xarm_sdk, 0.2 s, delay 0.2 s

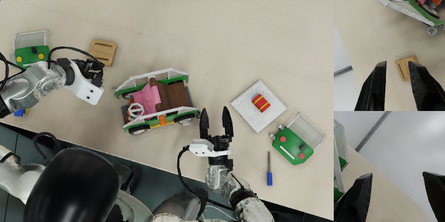R 327 -150 146, 87 41 27, 14 -74 66, 57. L 314 157 172, 59 -34 -73, -69 27 -68, 25. Camera 55 -128 928, 28 11 -95, 36 -93 0
right.set_servo_cartesian([326.6, -150.2, 145.7, 68.0, -44.5, 130.9])
right.set_gripper_position(592)
left.set_servo_cartesian([314.4, 157.3, 172.2, -137.3, -4.1, -115.2])
left.set_gripper_position(259)

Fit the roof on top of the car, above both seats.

right.set_servo_cartesian([351.3, -185.0, 135.9, 66.9, -59.8, 118.0])
right.set_gripper_position(737)
left.set_servo_cartesian([314.5, 157.6, 172.0, -137.3, -4.1, -115.1])
left.set_gripper_position(247)
